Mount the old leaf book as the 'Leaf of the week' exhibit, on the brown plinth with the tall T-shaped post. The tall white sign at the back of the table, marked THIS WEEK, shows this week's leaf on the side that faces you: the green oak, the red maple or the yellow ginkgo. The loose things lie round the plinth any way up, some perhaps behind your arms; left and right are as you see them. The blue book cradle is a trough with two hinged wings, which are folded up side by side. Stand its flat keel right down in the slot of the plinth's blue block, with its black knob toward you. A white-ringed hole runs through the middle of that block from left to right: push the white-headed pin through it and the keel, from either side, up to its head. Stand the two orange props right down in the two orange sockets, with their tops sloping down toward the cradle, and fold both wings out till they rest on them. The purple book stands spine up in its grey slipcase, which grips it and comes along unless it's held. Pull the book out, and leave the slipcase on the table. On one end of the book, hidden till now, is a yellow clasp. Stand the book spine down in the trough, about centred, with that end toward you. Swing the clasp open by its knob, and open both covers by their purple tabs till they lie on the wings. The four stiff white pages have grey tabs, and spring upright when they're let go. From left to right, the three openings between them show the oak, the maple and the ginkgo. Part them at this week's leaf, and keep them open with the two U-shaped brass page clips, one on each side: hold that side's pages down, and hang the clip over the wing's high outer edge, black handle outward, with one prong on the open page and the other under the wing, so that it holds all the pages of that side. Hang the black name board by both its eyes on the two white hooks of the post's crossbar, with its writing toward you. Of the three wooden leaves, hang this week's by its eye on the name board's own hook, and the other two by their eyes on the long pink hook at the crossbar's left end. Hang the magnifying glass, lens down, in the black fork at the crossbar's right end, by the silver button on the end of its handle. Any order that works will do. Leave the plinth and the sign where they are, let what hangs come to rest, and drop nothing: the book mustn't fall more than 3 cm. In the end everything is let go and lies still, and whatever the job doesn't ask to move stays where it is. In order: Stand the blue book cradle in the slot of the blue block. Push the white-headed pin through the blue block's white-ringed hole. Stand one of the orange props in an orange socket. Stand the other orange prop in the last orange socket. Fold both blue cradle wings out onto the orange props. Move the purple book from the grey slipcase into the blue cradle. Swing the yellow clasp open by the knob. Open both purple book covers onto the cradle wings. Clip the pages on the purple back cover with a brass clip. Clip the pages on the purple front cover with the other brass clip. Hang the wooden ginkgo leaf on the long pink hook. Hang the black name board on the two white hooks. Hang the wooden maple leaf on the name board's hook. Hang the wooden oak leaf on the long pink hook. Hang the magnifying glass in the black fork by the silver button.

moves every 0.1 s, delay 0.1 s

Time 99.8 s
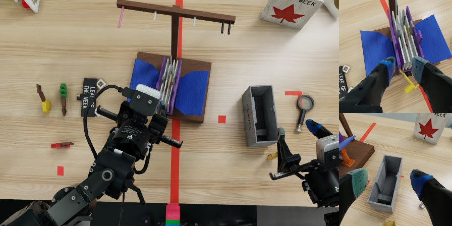C577 R560660281475538589596499528051e593598207 L494661295522562576595504469022e439638222

L508494504501486498500e540515487
L504499501500490498500
L499501501500494500500
hold
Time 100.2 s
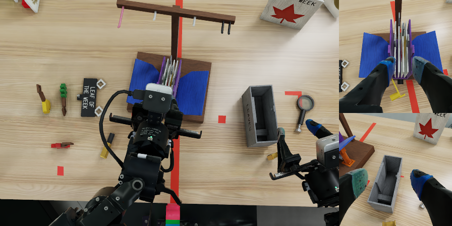C577 R560660281475538589596499528051e593598207 L496659296512560579599502483022e450643220

hold
hold
hold
hold
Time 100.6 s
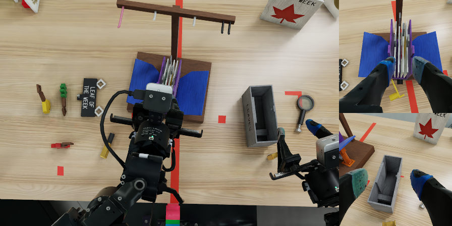C577 R560660281475538589596499528051e593598207 L496659296512560579599503483022e451643220

hold
hold
L500505506500501500478
L501511511500501500478
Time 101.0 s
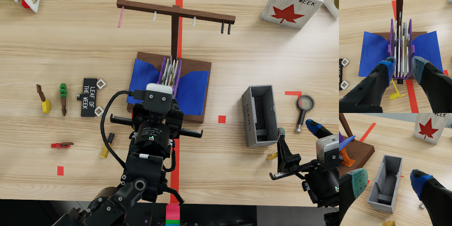C577 R560660281475538589596499528051e593598207 L496660296511560579599503484009e452643220

L502514514500502500491e513503498
L504513515e516503498
L502511510
L501509506
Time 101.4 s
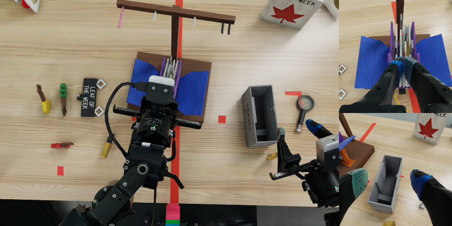C577 R560660281475538589596499528051e593598207 L497665302511560579598505483000e455644220

L502503504
L502501501
hold
hold
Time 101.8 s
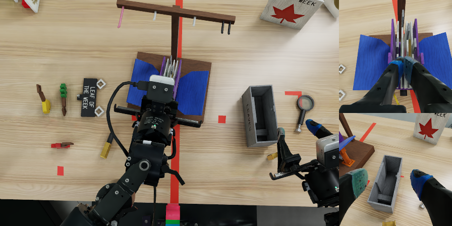C577 R560660281475538589596499528051e593598207 L497666302511560579598505483000e456644220

hold
hold
hold
hold
L500500501500501499540
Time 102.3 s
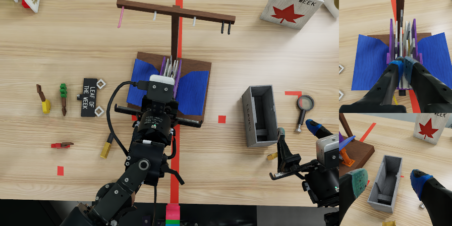C577 R560660281475538589596499528051e593598207 L497666302512560579598503482000e456644220

L500501500500501500540
L500501500500500500540
L500501500500500500540
L500501500500500500540
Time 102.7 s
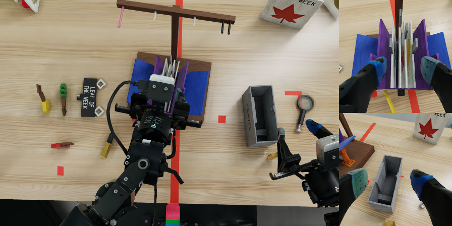C577 R560660281475538589596499528051e593598207 L497667302513561578598503481059e456644220

L500502500500500500535
L500502499500500500518e505501495
L500503499500500500506e505501495
L499507498
